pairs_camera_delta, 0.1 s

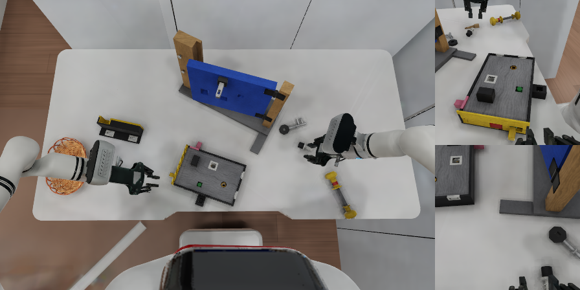R 280 19 816, -37 8 93, 37 -90 23, 32. L -183 104 785, 73 23 64, -8 96 -25, 17. Camera 872, 1 -25 -97

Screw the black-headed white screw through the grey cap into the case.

R: position x=+53 y=-4 z=+1 rotation rx=-1.1 ry=+1.5 rz=+1.3 | L: grip=-1
